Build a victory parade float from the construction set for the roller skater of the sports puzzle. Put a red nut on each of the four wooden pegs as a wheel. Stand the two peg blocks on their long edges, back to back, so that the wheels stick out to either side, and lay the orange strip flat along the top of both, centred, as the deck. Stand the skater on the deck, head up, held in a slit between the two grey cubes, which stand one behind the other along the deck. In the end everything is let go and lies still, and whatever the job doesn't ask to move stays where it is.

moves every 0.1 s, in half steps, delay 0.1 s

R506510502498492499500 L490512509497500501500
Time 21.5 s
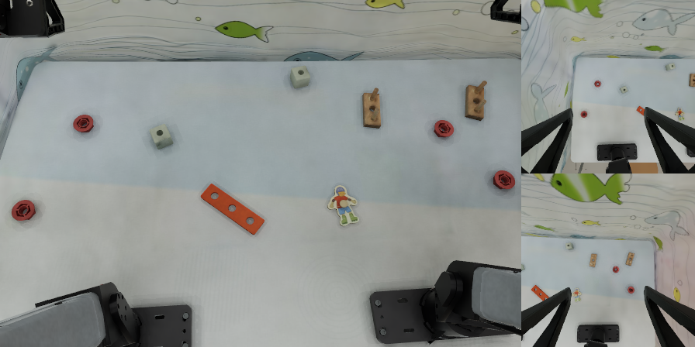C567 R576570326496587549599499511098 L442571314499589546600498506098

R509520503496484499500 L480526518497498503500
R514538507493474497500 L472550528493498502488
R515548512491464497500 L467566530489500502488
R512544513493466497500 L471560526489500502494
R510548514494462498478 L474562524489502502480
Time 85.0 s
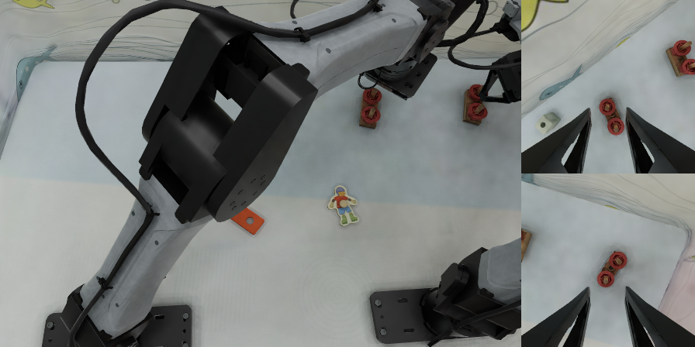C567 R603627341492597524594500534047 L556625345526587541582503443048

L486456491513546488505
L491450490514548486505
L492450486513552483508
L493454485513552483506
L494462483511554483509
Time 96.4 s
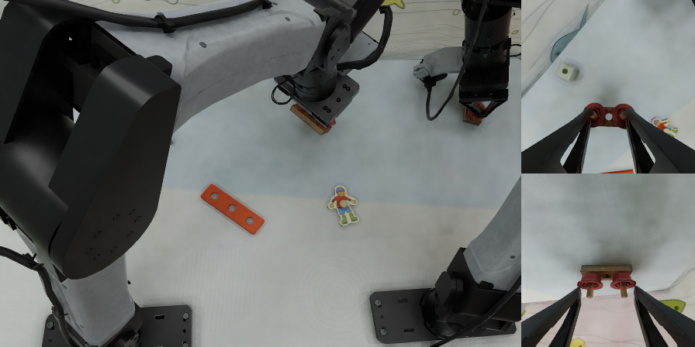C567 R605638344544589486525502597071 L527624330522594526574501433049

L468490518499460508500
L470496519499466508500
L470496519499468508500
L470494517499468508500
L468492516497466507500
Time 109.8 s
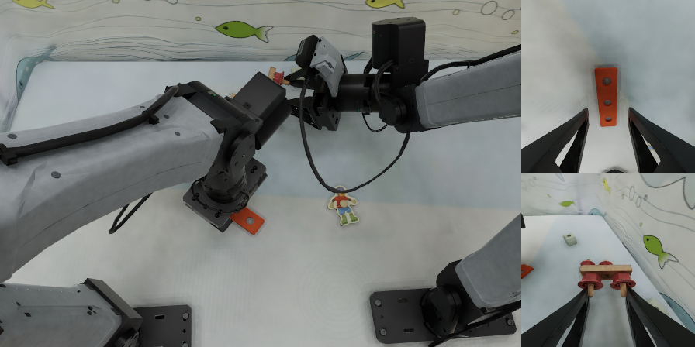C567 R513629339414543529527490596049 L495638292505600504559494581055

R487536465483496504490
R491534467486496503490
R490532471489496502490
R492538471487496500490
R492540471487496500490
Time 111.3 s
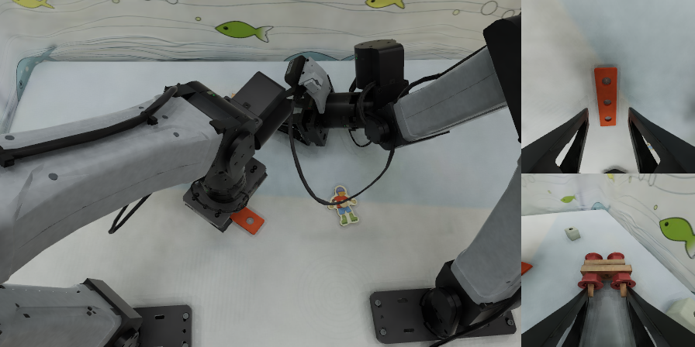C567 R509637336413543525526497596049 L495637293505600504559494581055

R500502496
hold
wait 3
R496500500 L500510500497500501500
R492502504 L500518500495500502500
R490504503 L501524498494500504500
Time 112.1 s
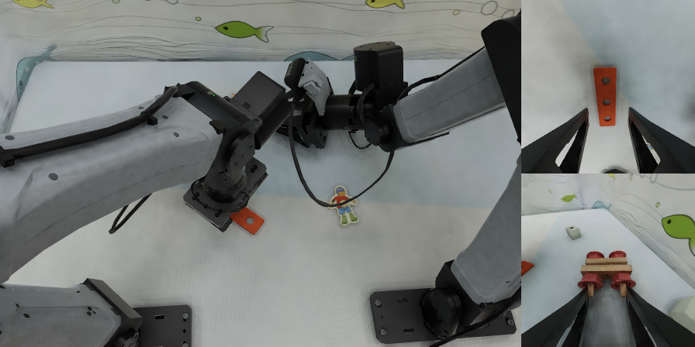C567 R509638336413544524526498597049 L495638293506600504559493581055

R492500504 L500524496492500505500
R493498508504500501490 L498522493492498505500
R492498510 L500522496492498505500
R491500507 L500524496492498504500
R490500509 L501522496492498504500
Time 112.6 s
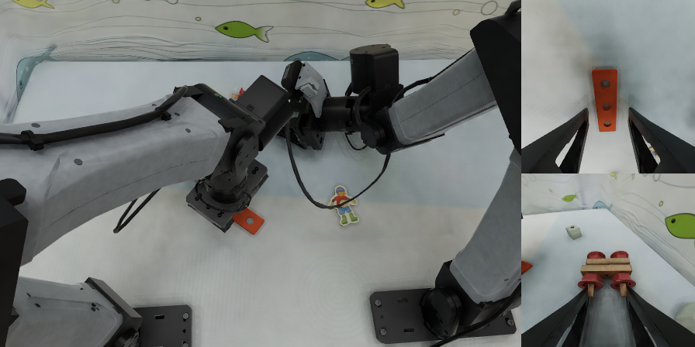C567 R508639335413543524525498597049 L495641293504600502559496581055

R491498512 L500520496492500504500
R493496512 L500516494494500504500
R493494514 L501512496
R494494517 L500510496
R496494516504504500490 L500510496
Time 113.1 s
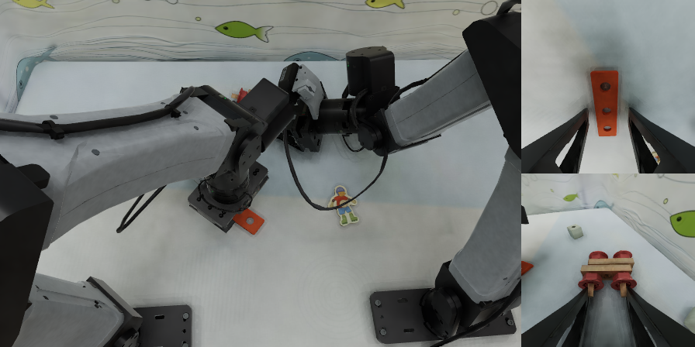C567 R507640335413543523525499597049 L495642293503600501559497581055

R496494516504504500490 L500510496
R496494516 L500510496
R497496514 L500508496
R497494514 L501504498
R498494512
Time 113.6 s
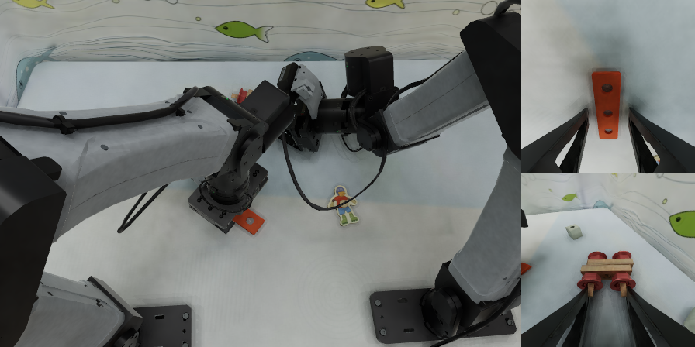C567 R507640335413543523525499597049 L495643293502600500558499581055

R498494512
R499494508
R498494506
hold
hold
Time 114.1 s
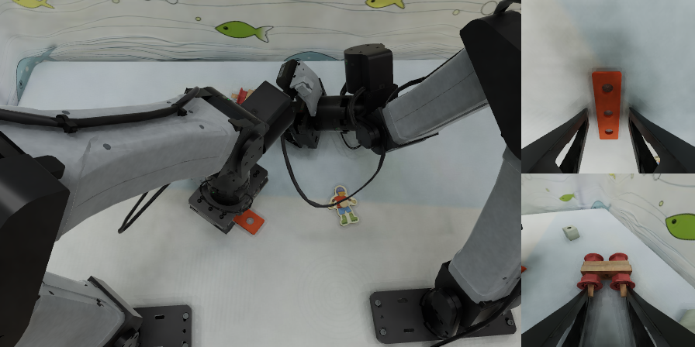C567 R506639337413543525526497596049 L495643292502600499558500581055

hold
hold
R500502500
R500504500
R500504500500500500525
R500504500500500500525
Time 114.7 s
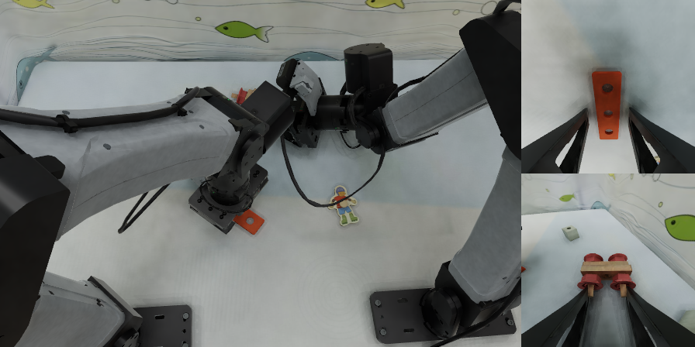C567 R506639337413543525526497596054 L495643292502600499558500581055

R500504500500500500515
R501504498
R501504498
hold
R501486498
R501468498
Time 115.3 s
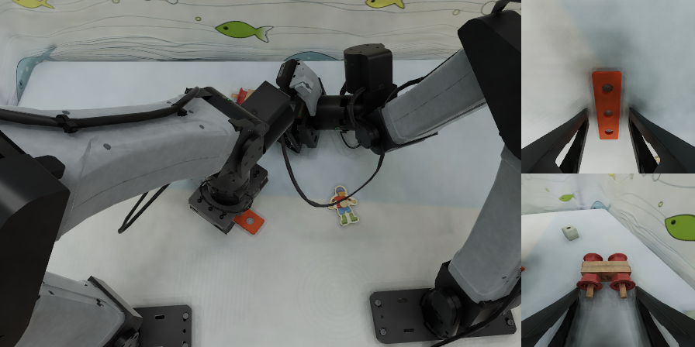C567 R506640337413543525526497596073 L495643292502600499558500581055

R502452501502502501500
R501430509510504502500
R503434514512506502500
R508448514509510499500
R514460514504514495500
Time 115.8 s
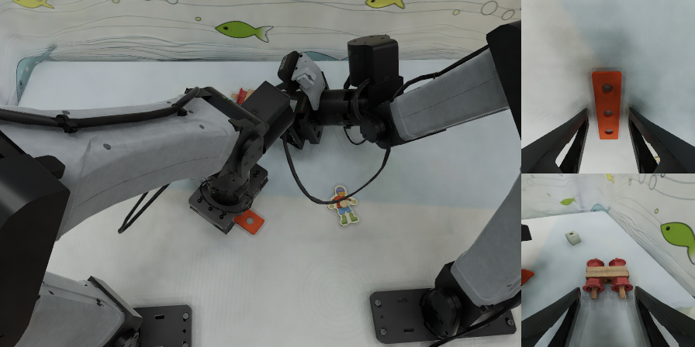C567 R507635336414544526528498596073 L495643292502600499558500581055

R519462513502518494500
R522462517503522493500
R525464518501524492500
R532468518498530489500
R537468520497534486500
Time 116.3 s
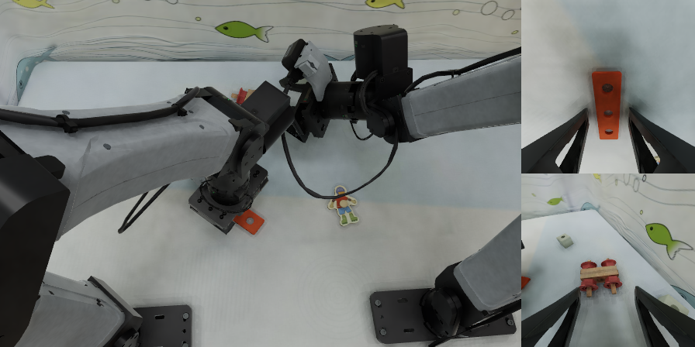C567 R510631338420549534538499592073 L495643292502600499558500581055

R544466525497542486495
R547466528496546483495
R552468532493550485493
R553466537493552485495
R554460539495552485491
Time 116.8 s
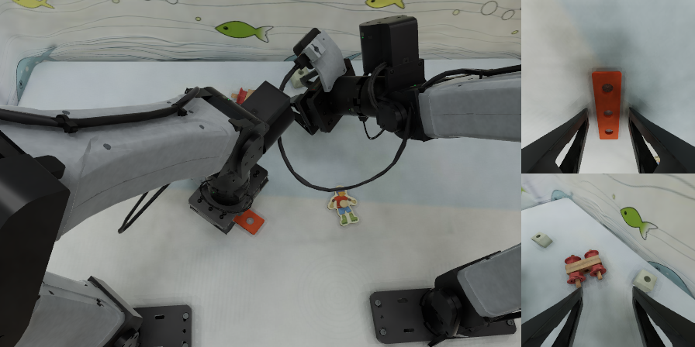C567 R518630341436562546560501580065 L495643292502600499558500581055

R554458537494552487493
R556458538494554487495
R556460538493554489500
R555460535493552491500
R552460532495548492500
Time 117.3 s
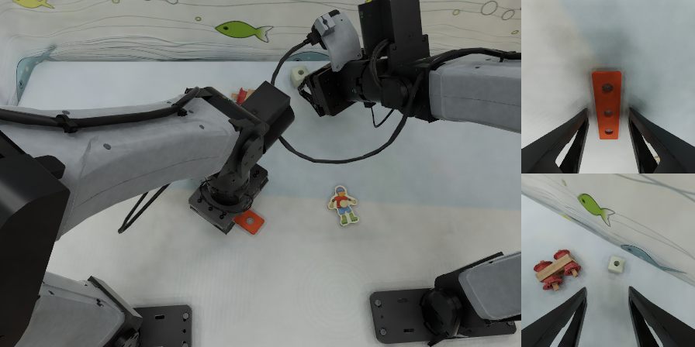C567 R527628346459574554581502558056 L495643292502600499558500581055

R545464529498540495500
R541468526500536496500
R537474520497532497500
R535478520497528497500
R532482518499526497500
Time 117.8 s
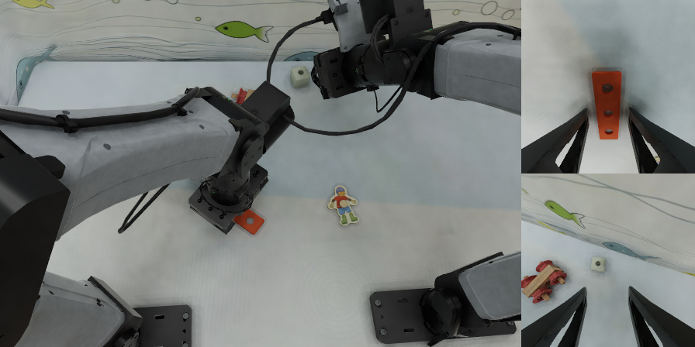C567 R533625349473578556591502542056 L495643292502600499558500581055

R527488514499520497500
R530494511497520497500
R531494514495520496500
R531492514495520496500
R527492514499516497500
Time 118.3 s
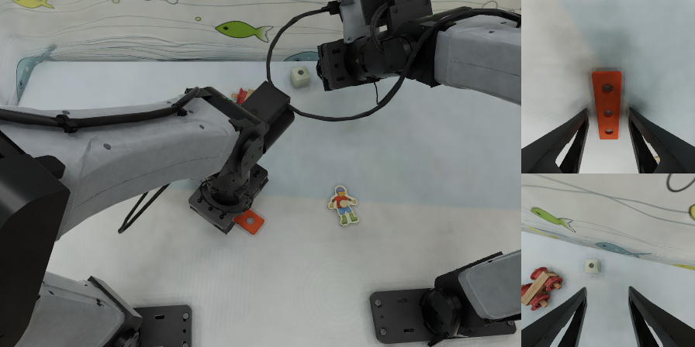C567 R535623351480581555595503531056 L495643292502600499558500581055

R524492511501512498500
R522494508501508498500
R522494508501508498500
R521494508501508496500
R515496506501506496500
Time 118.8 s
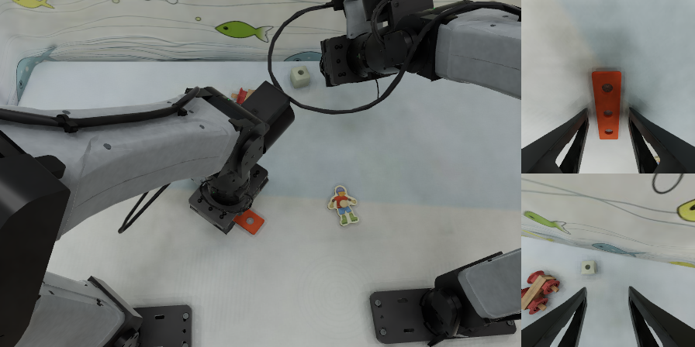C567 R537623352482581555596503527056 L495643293502600499558500581055

R509496503
R506498502
hold
hold
hold
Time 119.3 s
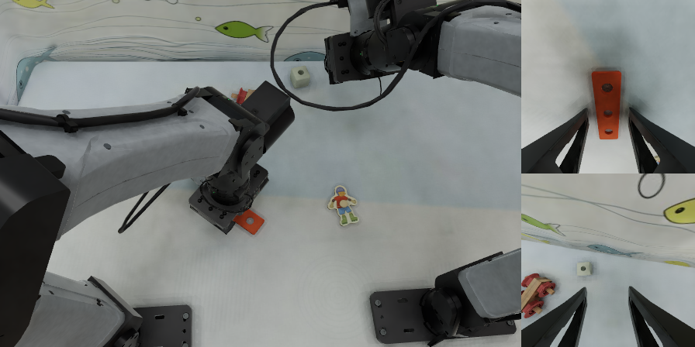C567 R539622353484581556597501525056 L495643292502600499558500581055

hold
L500500500500498500467
L500500500500498500467
L500500500500500500484
L500500500500500500492
L500500500500500500492
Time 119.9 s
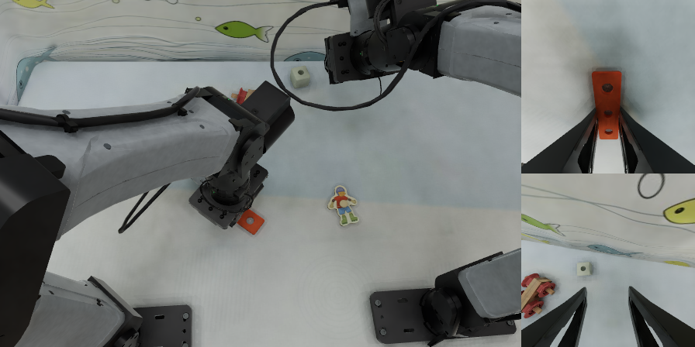C567 R539622353485581556597501525056 L495643293502600499558500581030

L500500500500500500492
L497480503503502499490
L495458507505506498490
L498446527505520498490
L501444548506534496490
L503456561505546498490
L499470559500554500490
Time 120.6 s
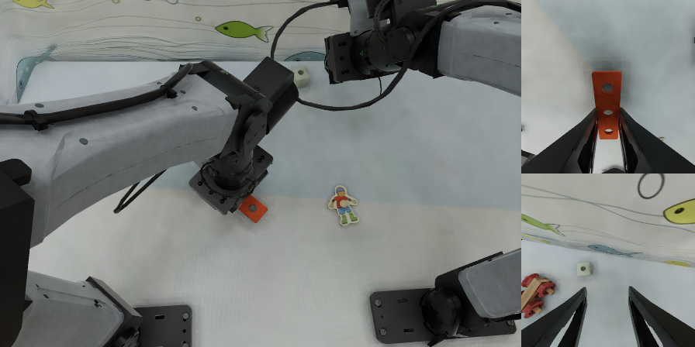C567 R539622353485581556597501525056 L497636297504600502565496576030

L496482556497558503490
L497482559499560502490
L498484557499560502490
L498484557499558502490
L496490550499552502490
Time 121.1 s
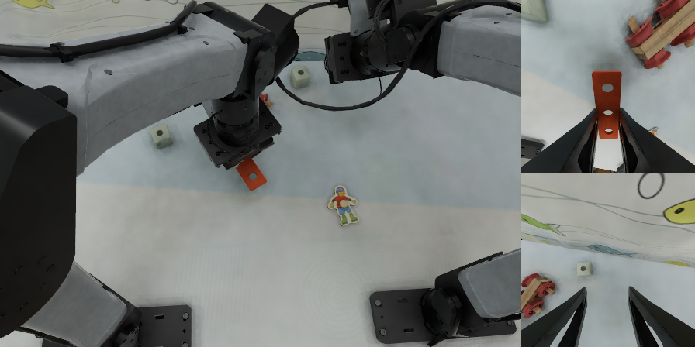C567 R539622353485581556597501525056 L498631309504600501585496553030

L494490545499548502490
L492492538499544502490
L494492538499542502490
L493494536497540501490
L493494536497538501490
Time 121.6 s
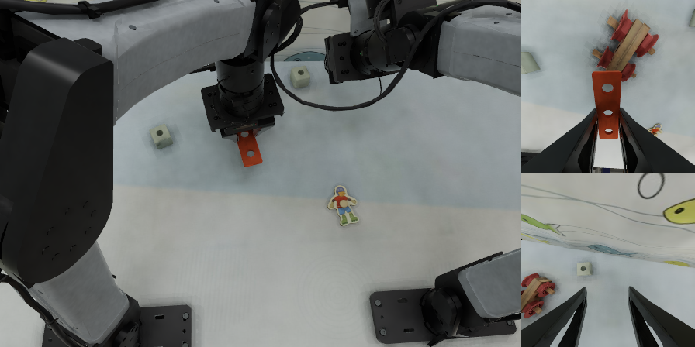C567 R539622353485581556597501525056 L499629319503600500597497525030

L493494536497536501490
L493494536499536502490
L493494536499534502490
L492496533499534502490
L492496533499532502490
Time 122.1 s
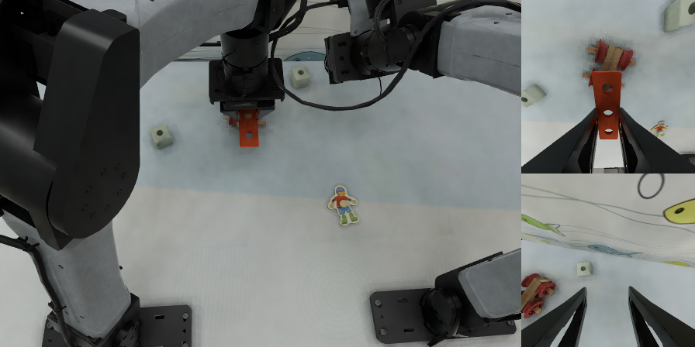C567 R539622353485581556597501525056 L500627326503600500600497504030

L490498533497532501490
L490498533497530501490
L490498533497530501490
L493498531499530502490
L493496531500530500490
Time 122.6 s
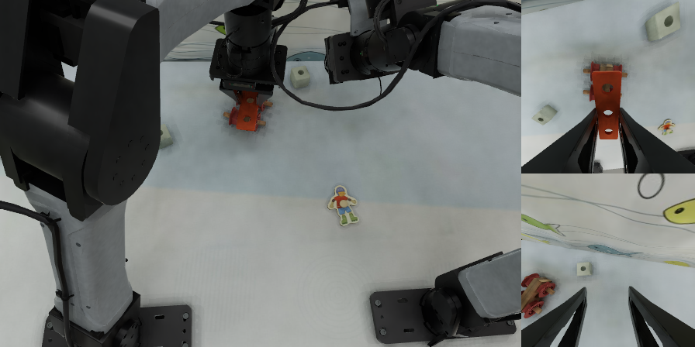C567 R539622353485581556597501525056 L500626333502600499599497485030

L490508528499526502490
L487518523499520502490
L486520514499514502490
L488520508499508502490
L489518507
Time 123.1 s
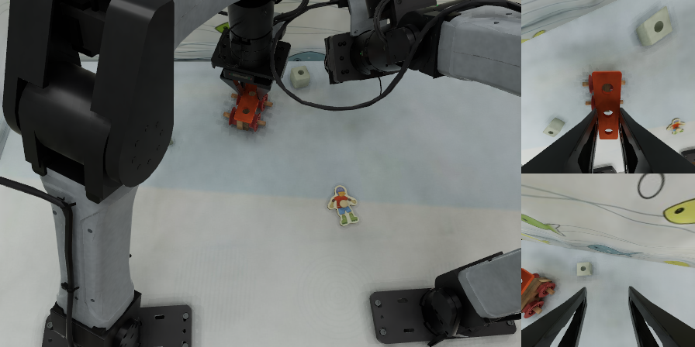C567 R539622353485581556597501525056 L501628337502600499596498472030

L489524502
L486530497496502505490
L486536493493500506490
L485534490493500506490
L485528490494500504490
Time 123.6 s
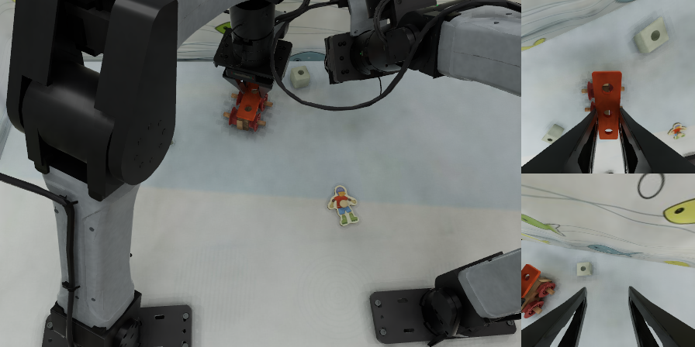C567 R539622353485581556597501525056 L502629339503600501596497472030

L485522490494500504490
L485518490494500504490
L485518490494500504490
L485518490494500504490
L488516493
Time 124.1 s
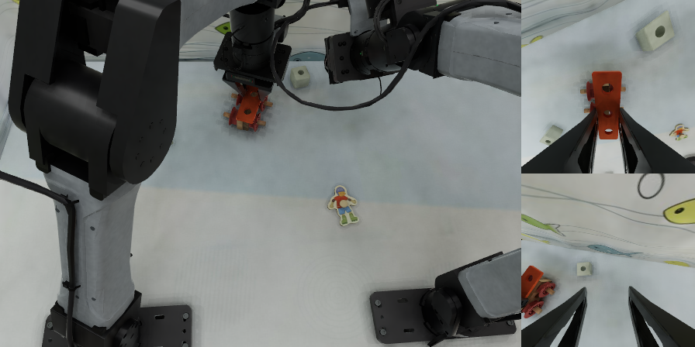C567 R539622353485581556597501525056 L501631338503600500596497472030

L491510497
L492504499
L493502502
L495500502
hold
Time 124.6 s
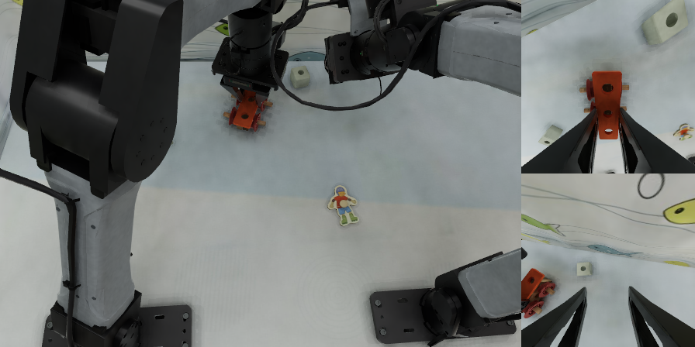C567 R539622353485581556597501525056 L500632337502600498596498471030

hold
hold
L497506501
L497512501501500503490
L496510499
L496510499500500504490
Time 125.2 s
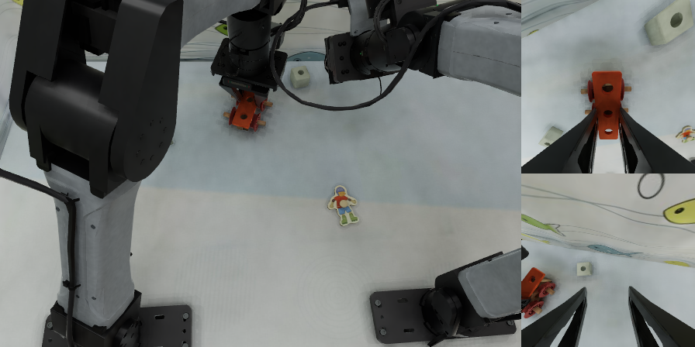C567 R539622353485581556597501525056 L500633337501600499596499471030

L498512499
L498512499
L499510497501502503490
L501506498
hold
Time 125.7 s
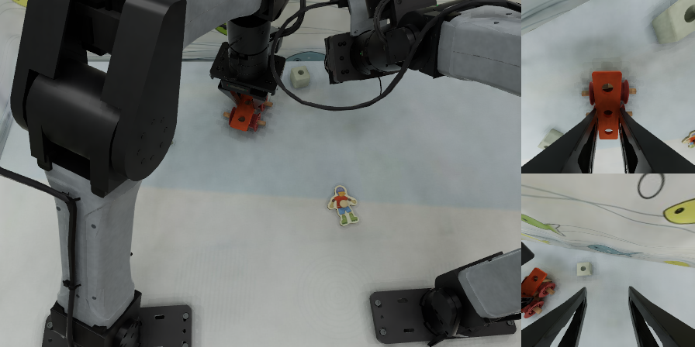C567 R539622353485581556597501525056 L499635337499600499596500471030

hold
hold
L503500499499500502520
L503500499499500502520
L502500501500500500513
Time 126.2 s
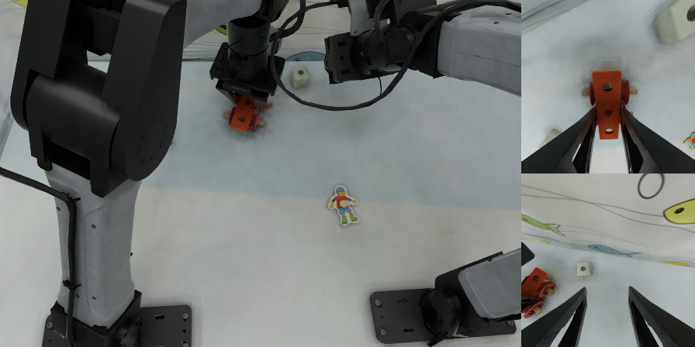C567 R539622353485581556597501525056 L499636337499600499596501471042

hold
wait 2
R483504506504498501500 L501478498503500499500
R467508515506496502500 L497456497506498496500
R454516521507496503500 L486430497508496495500
R445524520508496501500 L475404497511492493500
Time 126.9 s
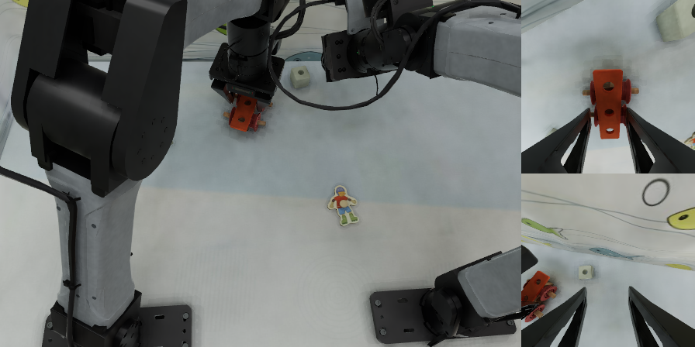C567 R536623354483580558596502526056 L498635337498600498596502471049

R450520520508496501500 L474392501515490493500
R459520519506498500500 L458396504521484491500
R465522519506500500500 L447406499525480490500
R465522519507500498500 L437416487522476491500
R474524514 L427434477522472493500
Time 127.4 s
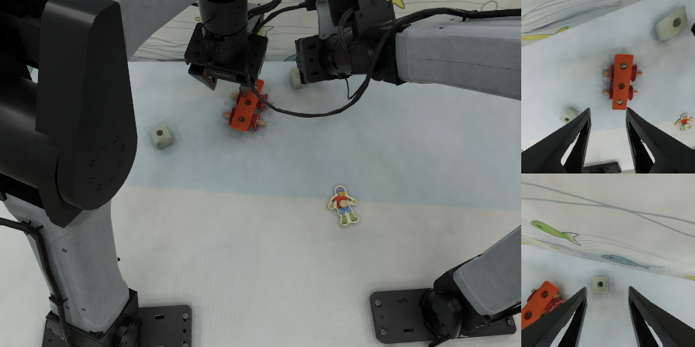C567 R527627358479577561595502530056 L490621334500600504597501478049

R481524510504500500500 L424448476522472493500
R486522508 L417456471521470495500
R493518502 L415462470520470497507
R496518494 L417468471522470498507
R498514493 L415472470522470498500
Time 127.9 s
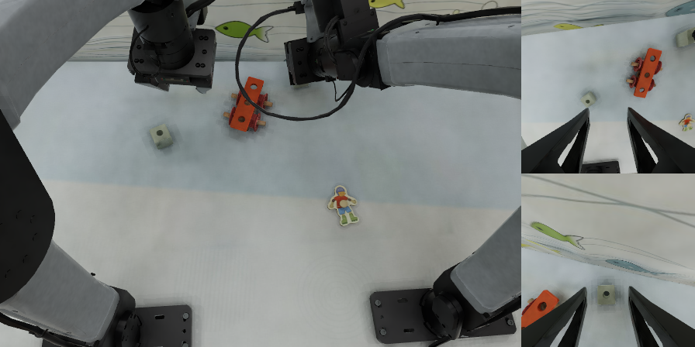C567 R523630361478575563595502531056 L475614329501599516600499496054

R498514495 L441476480515480499500
R498514495 L441482480515480499500
R498512493 L436490478517480500500
R500512494 L420494468519474501500
R502510494 L443486476516482502500
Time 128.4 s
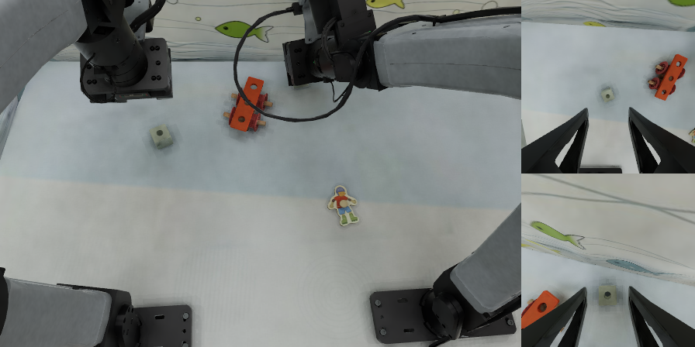C567 R523631361478575563595502531056 L461614324498597525599499512055

R505510493 L452494480515486501500
R505510493 L455502483515488501500
R503508493 L454506481512488502500
R501506496 L461502483512490502500
L469498486510492502500
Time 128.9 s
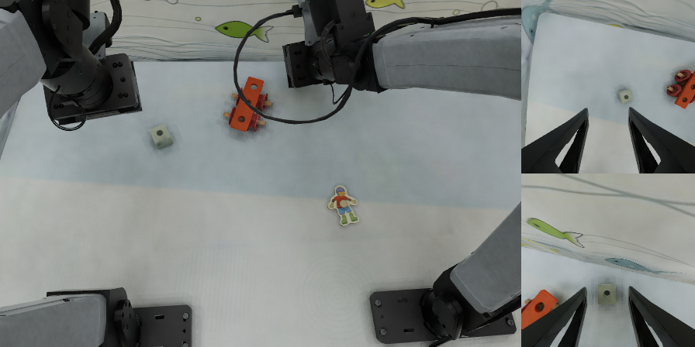C567 R523631360479575563595501530056 L451616321494595531597498523055

L480494490508494501500
L487496495508498501500
L489498496508498501500
L488502493508498501500
L489502494508498501500
